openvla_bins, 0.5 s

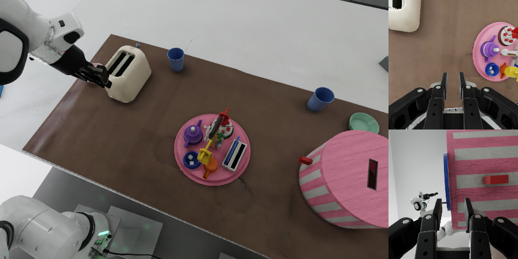R 783 259 631, -74 -58 33, 1 49 87, 33. L -272 -139 639, 30 27 91, 92 15 -35, 21. Camera 859, -1 -43 -90

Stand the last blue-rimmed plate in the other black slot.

120 123 132 131 127 127 94 128 128 128 128 128 128 60
